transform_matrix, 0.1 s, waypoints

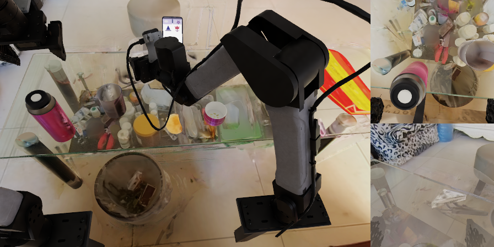R 452 51 122, 81 53 -25, 52 -85 -10, 71. L 308 248 252, 27 2 -96, 9 -100 0, 93. Camera -102 -17 572, 56 -8 -83, -9 -100 3
right matrix: 0.266 0.523 0.810 0.452 0.054 -0.847 0.529 0.051 0.963 -0.097 -0.253 0.122; gripper: 0.071
left matrix: 0.959 0.089 0.269 0.308 0.086 -0.996 0.021 0.248 0.269 0.003 -0.963 0.252; gripper: 0.093

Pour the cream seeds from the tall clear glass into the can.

right matrix: 0.604 0.443 0.663 0.432 -0.085 -0.791 0.606 0.025 0.793 -0.422 -0.440 0.108; gripper: 0.030
left matrix: 0.957 0.092 0.275 0.308 0.091 -0.996 0.015 0.248 0.276 0.011 -0.961 0.252; gripper: 0.094
